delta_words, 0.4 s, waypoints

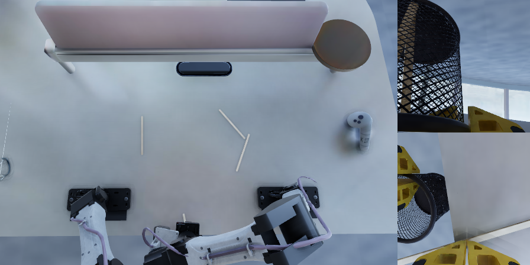R -22 833 -108, 0 99 12, 6 -12 99, 0. L -64 919 -164, 22 71 67, -97 11 19, 7. Camera 846, 1 97 26, 100 -1 0

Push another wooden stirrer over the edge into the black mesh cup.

R left 1 down 4 near 12 tipnear 2 tipright 1 L right 0 tipaway 0 close 7
